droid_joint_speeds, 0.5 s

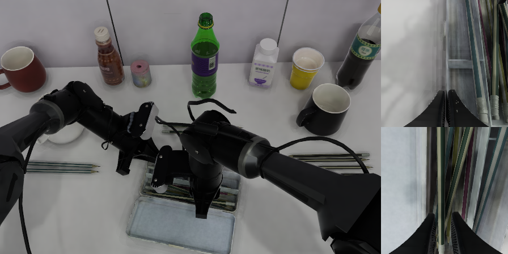R joints 45 117 -89 -2 67 -36, 282 -19 48, -1 0 -100, 99 -14 -1, 13. L joints -11 123 -86 -46 65 112, 372 81 28, -15 -65 -75, -98 21 2, 2. Camera 5 1 713, 55 1 -84, 0 -100 -1

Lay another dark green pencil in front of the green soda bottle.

[0.00, 0.02, 0.05, 0.00, -0.07, 0.01, 0.88, 0.00, 0.00, 0.00, 0.00, 0.00, 0.00, 1.00]
